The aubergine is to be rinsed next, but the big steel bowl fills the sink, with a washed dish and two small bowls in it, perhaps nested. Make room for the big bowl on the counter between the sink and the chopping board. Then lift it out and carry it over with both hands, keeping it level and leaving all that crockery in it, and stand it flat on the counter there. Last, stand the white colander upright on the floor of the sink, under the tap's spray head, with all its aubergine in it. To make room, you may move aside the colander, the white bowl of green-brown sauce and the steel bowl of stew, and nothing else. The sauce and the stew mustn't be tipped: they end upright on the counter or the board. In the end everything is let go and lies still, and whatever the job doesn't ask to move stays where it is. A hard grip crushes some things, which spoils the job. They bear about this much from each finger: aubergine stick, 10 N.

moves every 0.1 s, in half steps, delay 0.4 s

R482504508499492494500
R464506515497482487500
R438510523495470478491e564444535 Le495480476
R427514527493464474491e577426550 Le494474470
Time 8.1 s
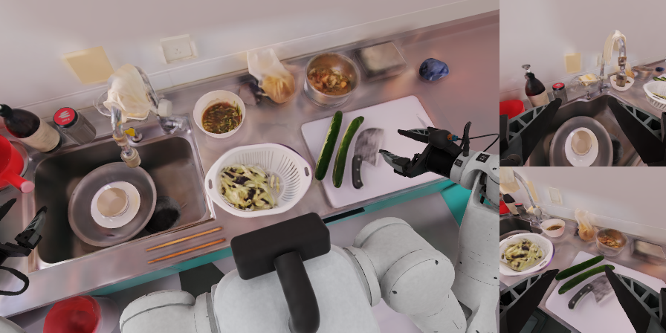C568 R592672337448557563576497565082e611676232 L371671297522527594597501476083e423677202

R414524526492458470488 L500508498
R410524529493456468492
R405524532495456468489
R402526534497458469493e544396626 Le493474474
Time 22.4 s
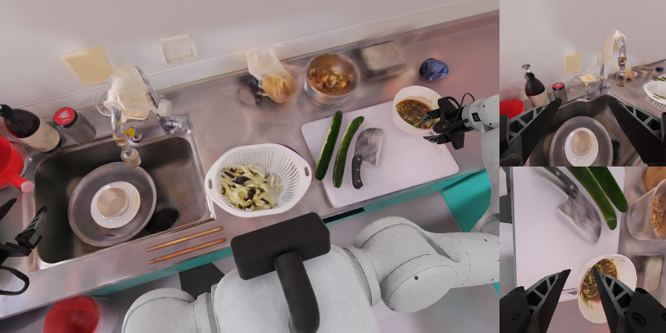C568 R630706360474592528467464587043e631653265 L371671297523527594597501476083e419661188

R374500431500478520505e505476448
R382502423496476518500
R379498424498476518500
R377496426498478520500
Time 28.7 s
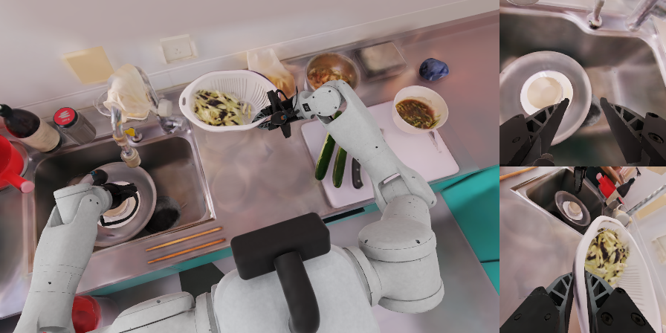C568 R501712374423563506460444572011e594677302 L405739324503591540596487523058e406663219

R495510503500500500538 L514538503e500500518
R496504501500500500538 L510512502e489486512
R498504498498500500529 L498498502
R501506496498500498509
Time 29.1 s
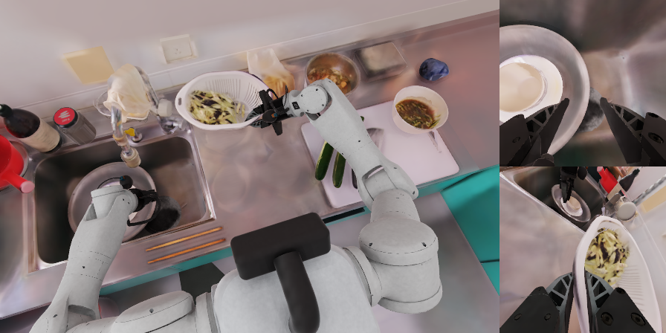C568 R497718378423563505459444572011e587678305 L410758325500593536597492521058e410670226

R503508497
R502508498
R500508498
R500506498
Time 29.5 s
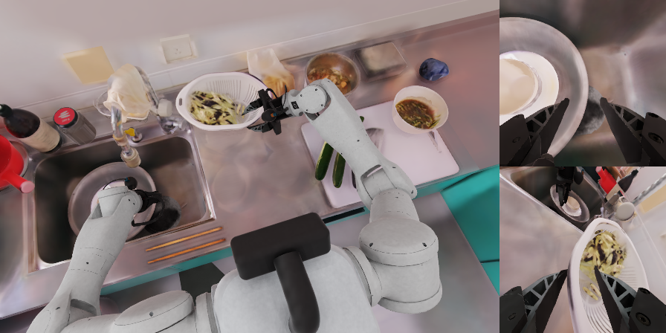C568 R497717378422562505460443572048e587678306 L411759326501593536597491521058e409670228

hold
hold
R524484495500498502500 L501522504
R545466491499496506500 L500544508498500498500
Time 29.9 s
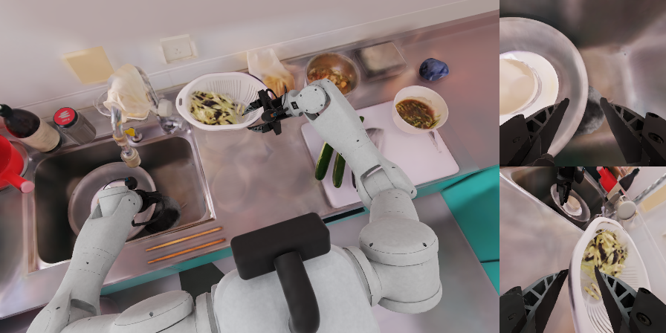C568 R497718378422563505459444572048e587678305 L411759326501593535597491521058e410670228

R563450483497490516500 L505552507
R566446469492482525500 L504546511499500496500
R556456459484482533500 L512534509
R541466452477482538500 L515524507
R528474445468488536500e526490491 L529512506e501502513
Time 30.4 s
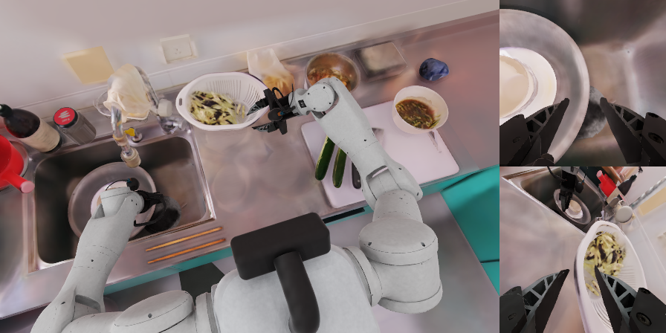C568 R503712375419558500459443571048e591677304 L411766327501594535597491521058e411672230

R523474450460496532500e531488488 L538506502e500500508
R520486455457506519500 L543500501
R511486461452514512500 L547498502
R506482464454518504500 L557502502
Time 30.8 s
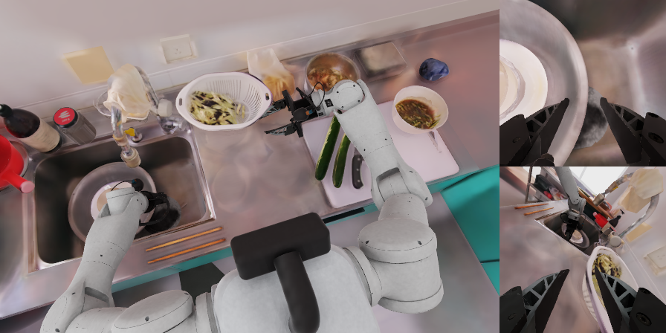C568 R511702364407532481465444575048e596677301 L414771328503594535597489522058e413675233

R504482472455522500500e558482458 L561504501
R501484476456524494505e561474456 L556506496
R500494473455524490505 L557506494497500495500
R497490475457526489500 L539482492497500495500e494492499
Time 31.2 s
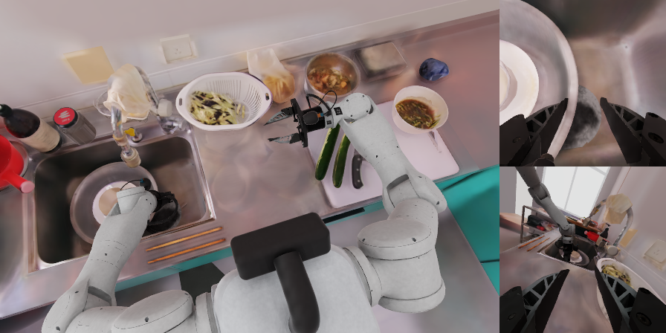C568 R514698356403516481477470593048e604675295 L421771329501594535597491522058e414676234

R496492479460526487500 L524456493497502495500e481478494
R493492478460526487500 L479432491
R490494479460528487500 L447420488
R488496479460528485500 L405450475
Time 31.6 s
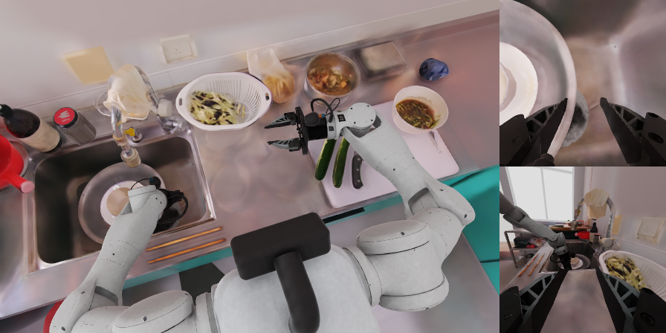C568 R514696353402517496497503600052e614671287 L429769329502594534597489523058e414676233

R486498481460526485500e514494472 L381484464
R480498479462526488500e502512474 L363504454
R475496482461528489500 L363502454
R467498481463526490500 L363502454
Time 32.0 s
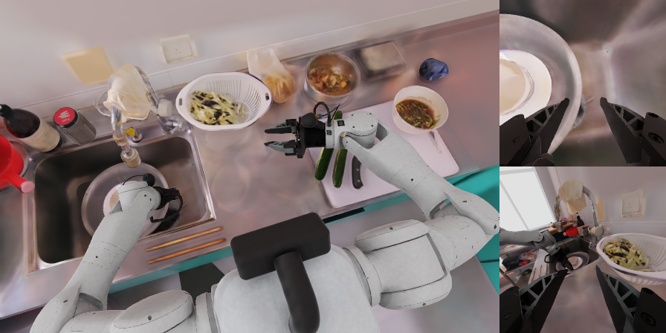C568 R512695351405528511520532593052e621666281 L422757327504594535597488521058e409669230

R465498482467522493500 L362502456
R453500481468518497500 L364504456
R446500484469516499500 L366504458
R419514478464504496500e443536553 L373508462505498503500
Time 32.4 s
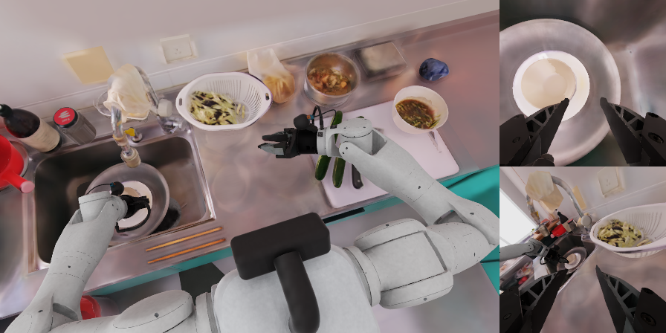C568 R508697348411542520542554573052e620669277 L397757318504594534597488521058e404660226

R399528476461492491500e426528584 L378510467509498504500
R396542481470486479500 L406516469505498503500
R398546482480484471500 L429512478506498501500
R391552484494482462500e386490608 L467508493
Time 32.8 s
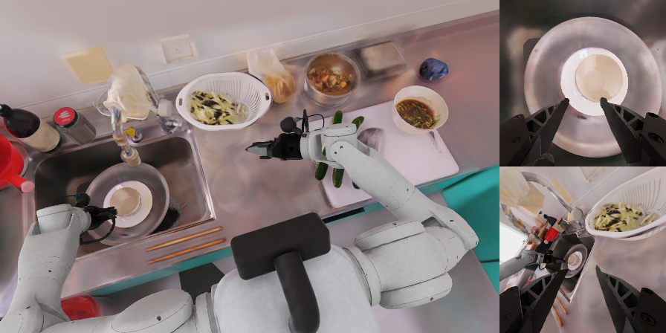C568 R496699343415549517550570552052e609679281 L371758310503593536597489521058e403657227

R386560487504480456500e372472609 L488504497
R386566487512484454500 L503500503
R386568487517490452500
R391578482517498459500
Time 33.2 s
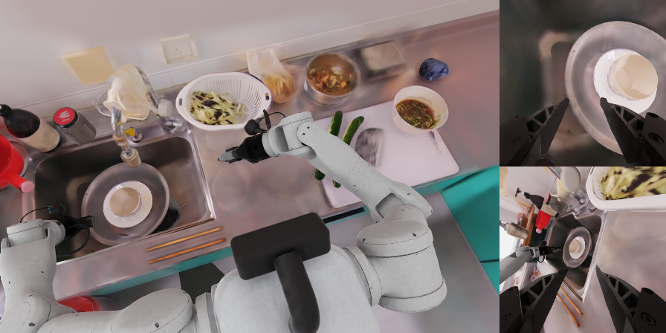C568 R475710339426567499560566545052e589682298 L355761305501592540597490521058e403659231

R395584485519504467500e357478506
R407600484521510480500e385492483
R417604488523512489500
R435614488520512494500
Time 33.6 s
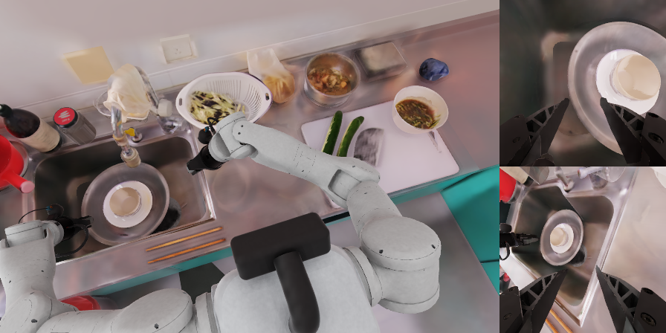C568 R452724336451587503573539555052e561679309 L356761306502592540597489521058e403659232

R449614491519512498500
R471598500515510495500
R482580498510506490500e437496453
R493542505506504493500
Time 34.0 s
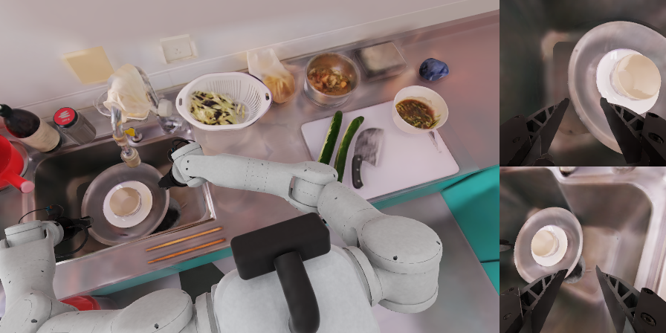C568 R434744334460589520581524554052e538678305 L356761306502592540597489521058e403659232

R502516498
R503502505
hold
hold
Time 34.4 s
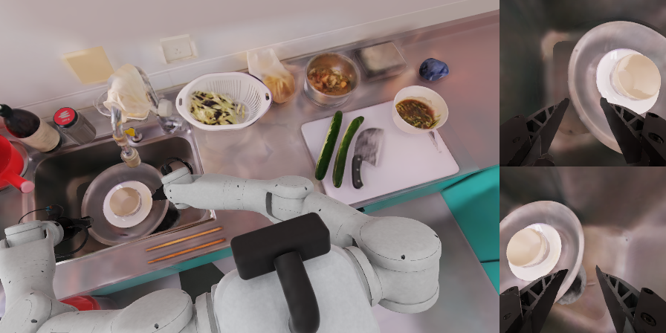C568 R429759333464589530584516552052e527678297 L356761306502592540597489521058e403659232

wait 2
R495498495501504504500 L491498504503498507500
R488496489504506509500 L482496508506496511500
R483502486505506513500 L479504512506496511500
R482510488507506516500 L479512512506496511500
R483526494503500515500 L488526516503498507500
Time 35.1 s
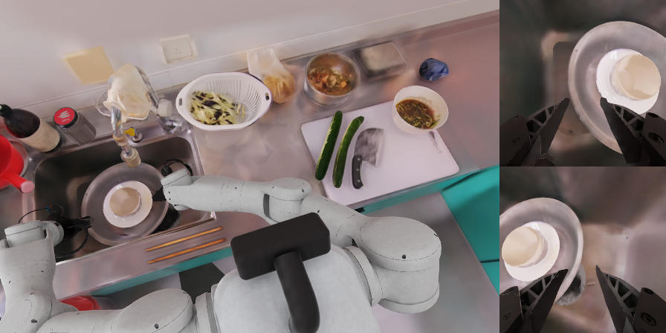C568 R429759334464588531585517551052e527679296 L355761306500591541597491521058e403659232

R484540500501494515500 L497536516
R487546512501494515500 L502540521
R488546510501494513500 L502540521
R490542508502496511482 L502536519502500500477
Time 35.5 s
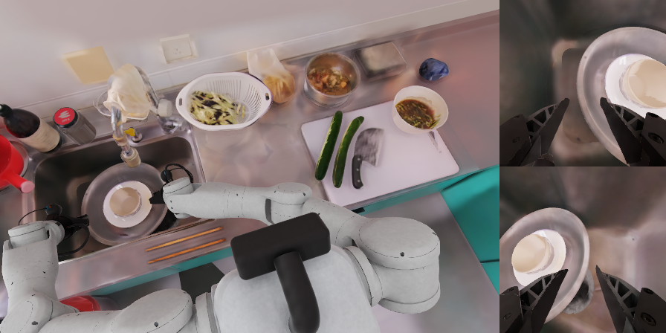C568 R424761332455582535584525549052e527680294 L351763308492590543597498523058e405661233

R490538506502496511482 L502532517502500500477
R499524504501498504460 L504518511500500500460
R505510503500500498464 L504506509500500500464
R498500498500498500478 L501500506500500500477
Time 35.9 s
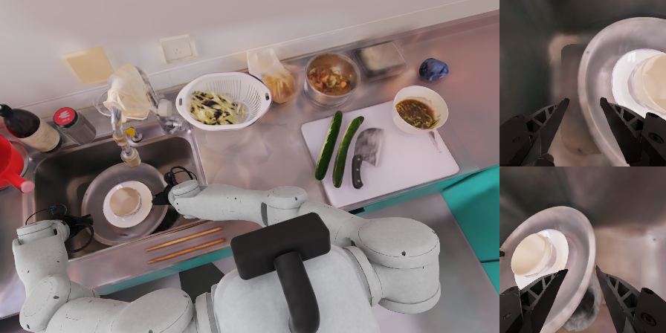C568 R420769334444576533578534552045e524680291 L350770310492590544597498523048e409667242

R493496494500498502494 L501502504500500500484
R493496494500498500494 L503500505500500500484
R493496494500498500494 L503500505500500502484
R493484494500498502494 L505490503502500498490
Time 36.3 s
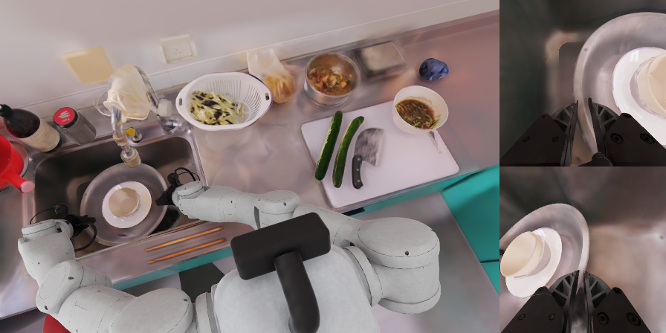C568 R421772335443575534577535553007e520679288 L350773311492590544597497524018e411669248

R493474494 L509480504503502495490
R491458496498498508494 L509464506506500491490
R491448496499498512494 L508454508506500489490
R491434494499498514494 L509442506509500486490
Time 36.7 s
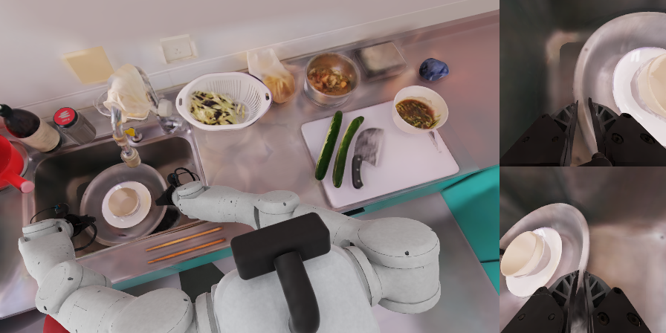C568 R421772335444576533578534553007e522679290 L351772311492590543597498524018e410668246

R490426492499498514494 L509434504510500484490
R488420491499498514494 L507430504509500486487
R488418491497498516494e543516507 L509430506509500486488
R490418492497498514494e536514502 L511430506509500488488
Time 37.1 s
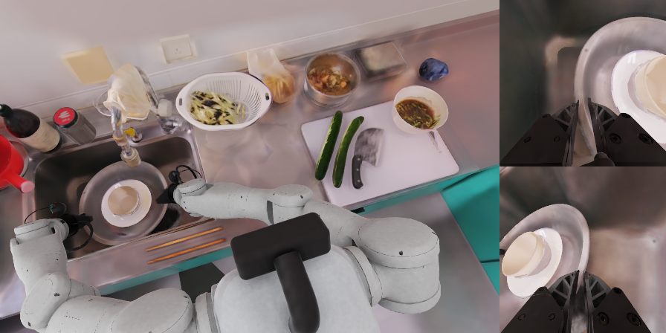C568 R423765335441574533576537553007e531683294 L353765311499589546597489523015e407664239

R492420492497500512494 L510430508508500490490
R490430492500498508494 L510440508506502493490e491480467
R490438492500498508494 L509448506e494484472
R489458494499498506494 L508470508
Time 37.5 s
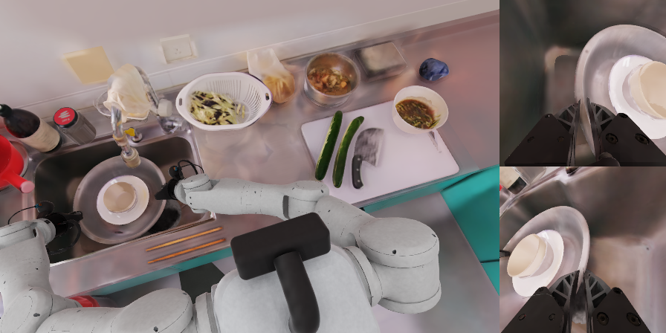C568 R424752335437571532574542552007e540685298 L354752311507586550595479523012e403658233

R487474495 L507486508
R487482495 L507494508
R486480497 L506492510
R486480497 L506492510
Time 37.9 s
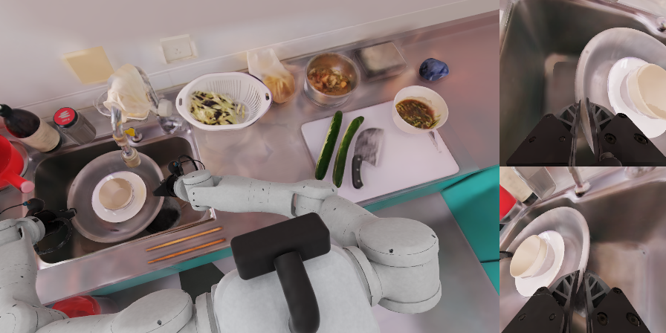C568 R425744335436570532574544552007e544686298 L355743311509585552595476522011e402655228

R486480497 L506492510
R486480497 L506492510
R486480497 L506492510
R493466496 L512480509
R500450498499498504494 L520464511500500498490
R512432490 L532446505
R522422484499498506494 L541434501500502498490
R536420475499500506495 L557430492
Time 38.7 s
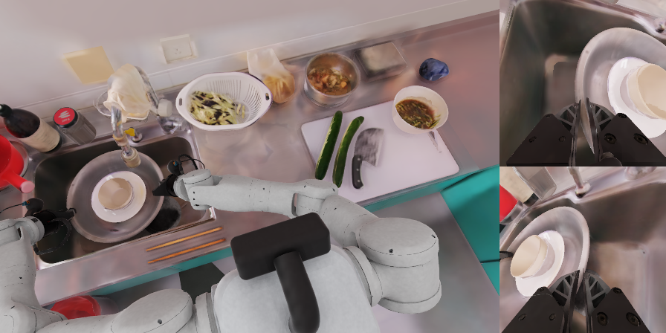C568 R426743335436570532574543552006e546686299 L355743311509585551594476523011e401653226

R549420472499500506495e558518488 L570432491500504500490
R559424472499498506495e565518485 L581436487500506500490
R563426475498498508495 L585440486
R568432480499498506495 L588446489
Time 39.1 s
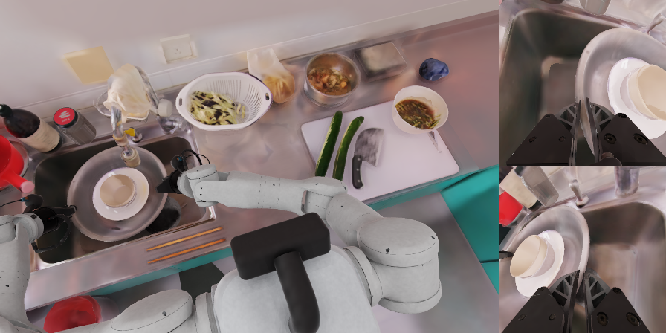C568 R433732333437571532575543550006e553687300 L362732310509585551594476524011e400643219

R570434487501496506495 L594450492
R574444490501496506495 L598460493
R579452487501496506495e581500477 L602468492
R583464487501496506495e585496467 L606478493e515444499
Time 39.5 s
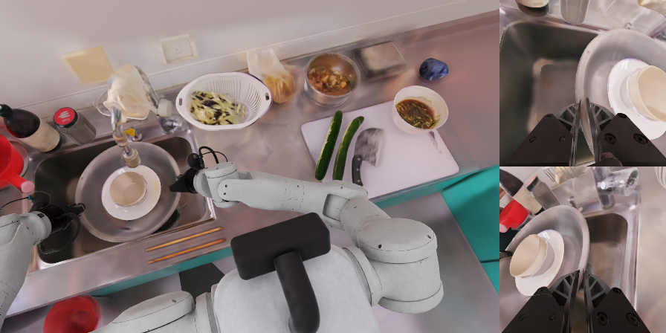C568 R448721330438571532575544549006e567689298 L377720308510585551594476522011e400625212

R586470490501496506495 L610484495500502498491e512456501
R587478495 L611492498
R587482496 L610496502
R586484498 L609496506
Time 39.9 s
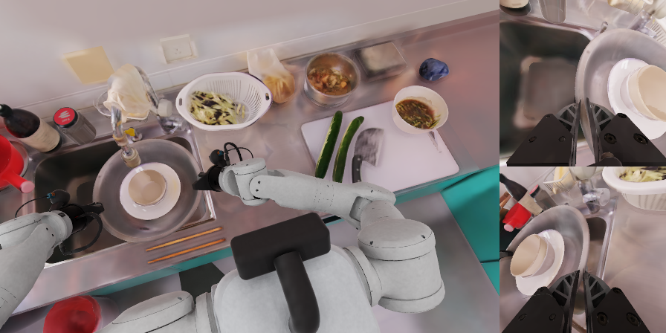C568 R466715329437571532574544551006e584687296 L396714307509585551594476522011e402612210

R588484501e593448459 L610496510
R588486501e589438456 L610496512
R588486499499502504494 L610496512
R589488497 L610496514500506498490
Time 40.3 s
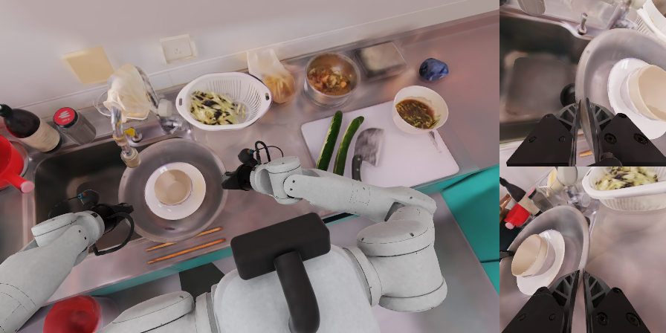C568 R486714330436570531574544551006e604679290 L415714307509586551594476523011e402610211

R587490495502502502494 L607496515500508498490
R585492494502504502494 L605498517501508496490
R581494495502504502494 L601500516501508496490
R583494496502506500494 L602498522503512497490
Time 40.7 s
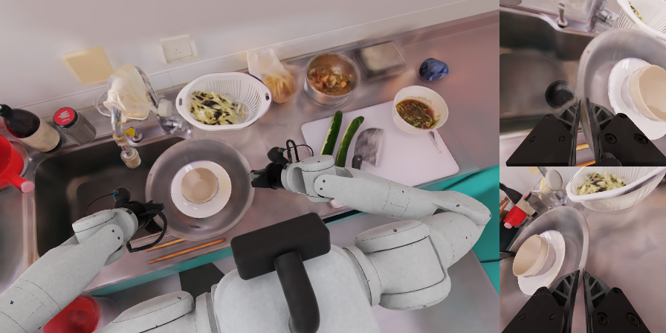C568 R505714331436570532574545550006e621662283 L435714309509586551595477522011e400621212

R587494496502506500494 L605494527503514497490
R589494495500506500495 L607492525503512495490e541646546
R593494494500506498494e459360511 L611488526503512495490e551634556
R583498504502506498495e464404506 L604490531503510495490
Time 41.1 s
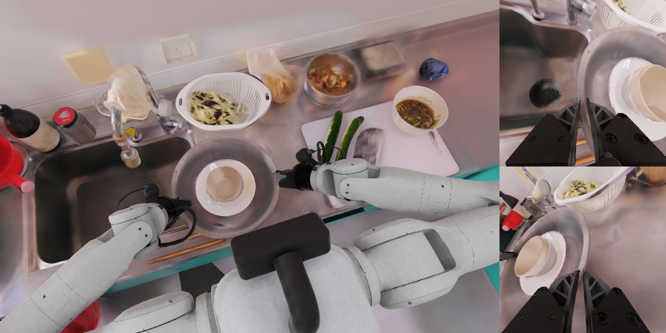C568 R524713331437569535576546546006e630632281 L452715312511586550596478518012e401643216

R574506508500504500495 L595496533503510495490
R543522509 L566512527503508495490
R514532509502500502495 L539528519503506497490
R494528501 L519528506
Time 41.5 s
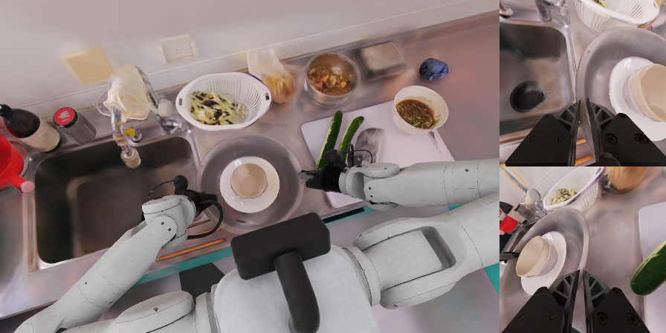C568 R543713331440570539579545542006e626606284 L470716317514586549597478512012e408666225

R490516500 L515520499
R487508501 L513512499
R487506501 L513512499
R485500501502498502535 L513504497498504498530
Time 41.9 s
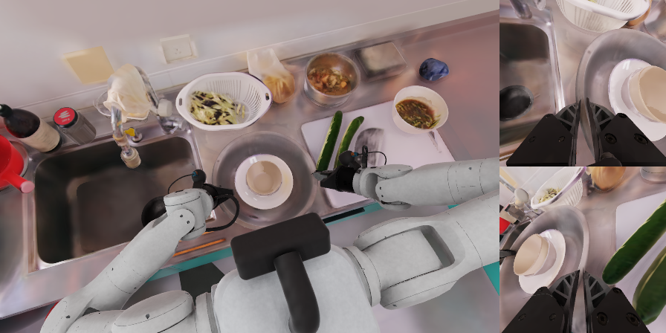C568 R550720332441570540580545539006e625605285 L477721321515585550597477510011e413675231

R486494499502498502534 L513498495498504498530
R492494500502500502525 L507496497500502498523
R502498502500500500506 L501500496500502500506
hold
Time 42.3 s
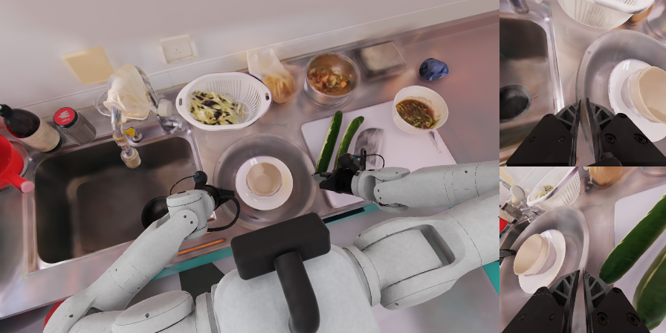C568 R550722333441570540580545540015e627609285 L478723321516585549597476509017e414676230

hold
hold
hold
hold
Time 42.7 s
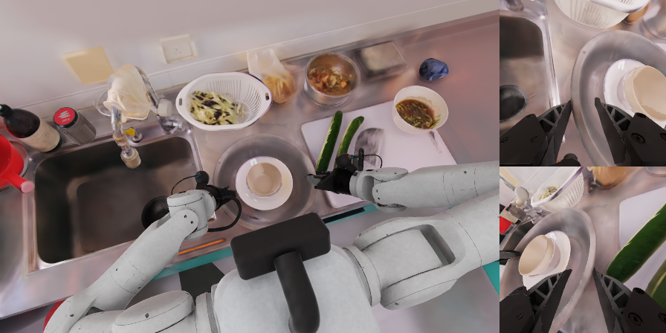C568 R548722332440569540579546540040e626609285 L479723321518585549597475508040e414676230

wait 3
R512484492 L498474491
R526470485 L494450482
R539454480 L485440501501490494500
R547444482 L479442522500480490500
R551438493 L475454550500468482500
R549436501 L476462571499460475500
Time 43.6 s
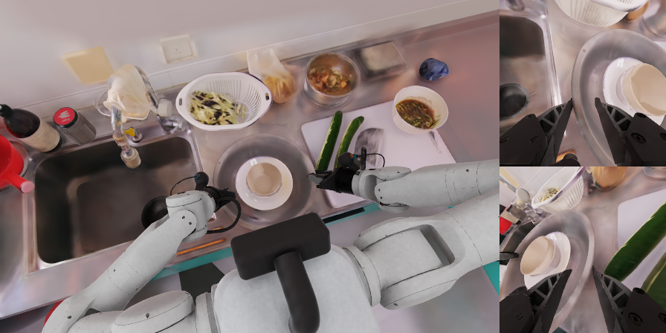C568 R551718332439569540579546541040e624603284 L478718318518586548597475508040e413675231

R540446503 L481478576498458473505e513510546
R532458503 L491482578500458473505e514510548
R516478500 L496488575497458475506
R508494502 L503492572498458473500
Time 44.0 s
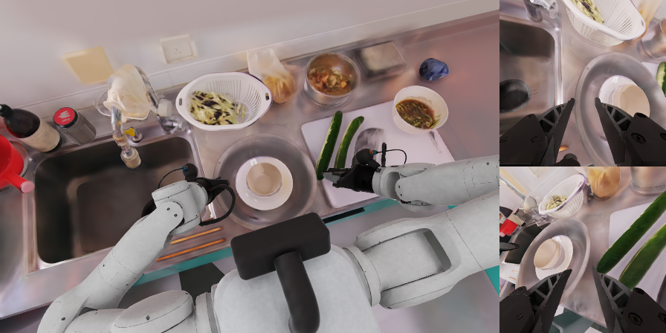C568 R560706330439569539579546541040e617587280 L473710326518585550589464528040e413675234

L504492575498456473505
L505494573497456475500e529510555
L508490574497456475500e528502561
L508490574496458479500
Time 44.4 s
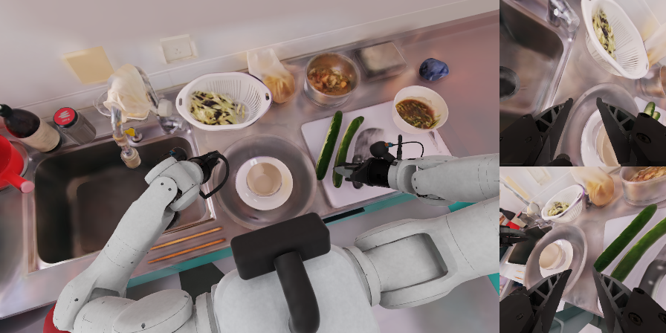C568 R564700330440569540579546541040e613580276 L472708341517582554568450554047e418678243

L511490570494458480500
L515490565494462482500
L515490552495470487500e522482558
L513492544496476491500e508474549
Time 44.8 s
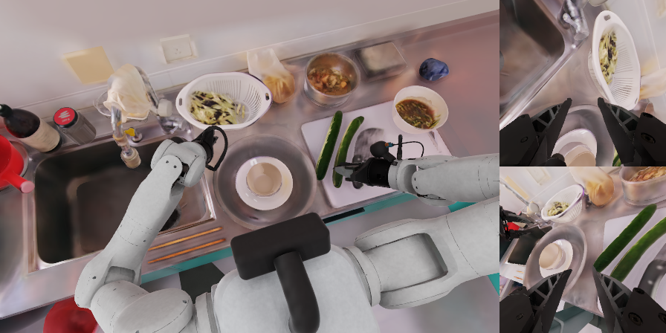C568 R564700330440569540579546541040e613580276 L471707355513581557537443573049e424680254

L504492528498488498500
L506494511
L504498501
hold
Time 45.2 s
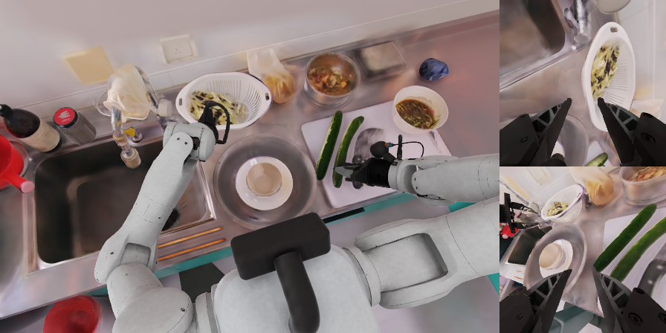C568 R564700330440569540579546541040e613580276 L473706365507583555512444582049e431680264

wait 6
L505520513500498500500
L510540529500494500500
L511556535500492500500
L511558535500494500500
L508554530498496500460e513500513
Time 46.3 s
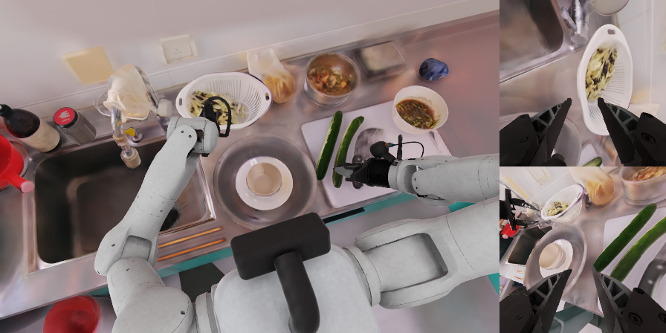C568 R564700330440569540579546540040e613581276 L474706367507583556511444582049e432678267

L505544526498500500460e510496512
L499522516500500500464
L499506504500500500483
L498504500500500500486
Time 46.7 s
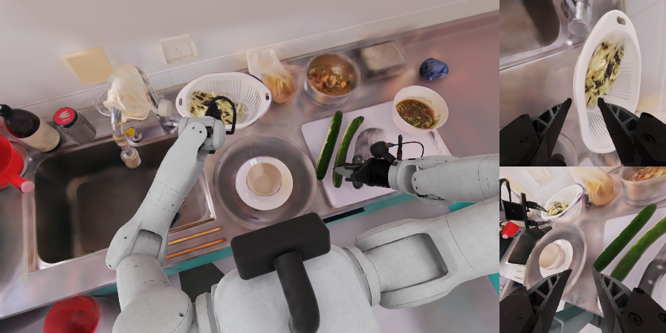C568 R564700330440569540579546540040e613581276 L476717374505583556507444583037e436680270

L498504500500500500487
L501490496500500500487
L502474492
L504456493
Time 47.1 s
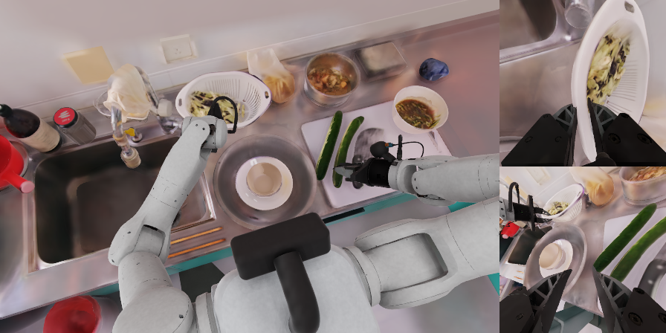C568 R564700330440569540579546540040e613581276 L476719377505583556507444582015e437679271

L505444497
L502458502
L496478507e490486508
L492492507e491490504
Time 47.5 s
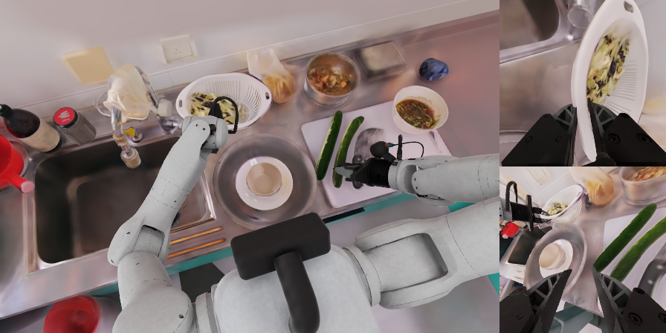C568 R564700330440569540579546540040e613581276 L477716374505584554507445583015e437679271

L494492507
L495492505
L497492505
L497494505
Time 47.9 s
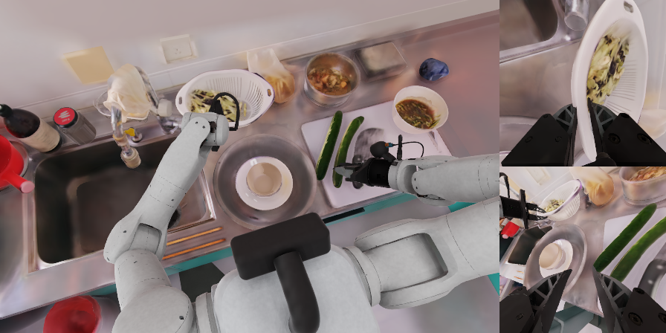C568 R564700330440569540579546540040e613581276 L478712374505583555507445583015e436677272

L497496503
hold
hold
hold
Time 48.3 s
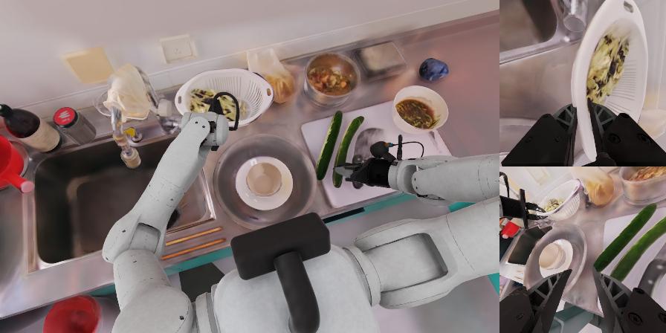C568 R564700330440569540579546540040e613581276 L478711374505583556507444583015e435677272

hold
L501484494500506502490
L503468488502514502490
L500446480502524500490
L494434470502530502490
L474424458503532503490e431458477
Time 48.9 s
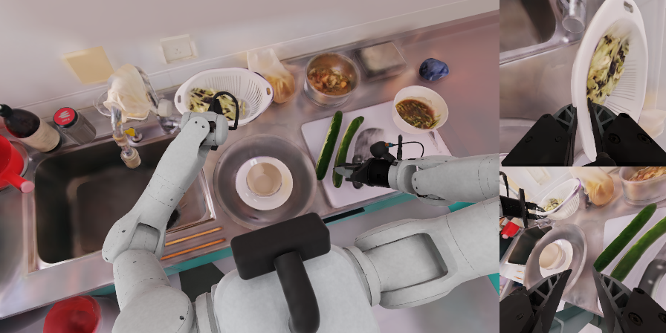C568 R564700330440569540579546540040e613581276 L477710374505583556508444582015e434676272

L461424444502532500490e420450462
L443440432502530502490
L442456420502528502490
L444480408500528502490
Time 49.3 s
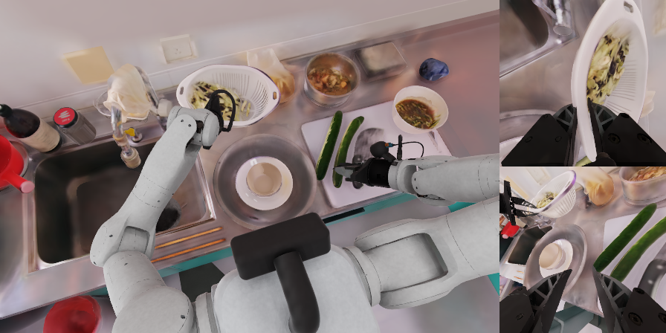C568 R564700330440569540579546540040e613581276 L478698368517582554526443578015e426672269

L448496403498528502490e432454401
L450506401498526502490e436446392
L446510400499524504490
L450512399500524502490
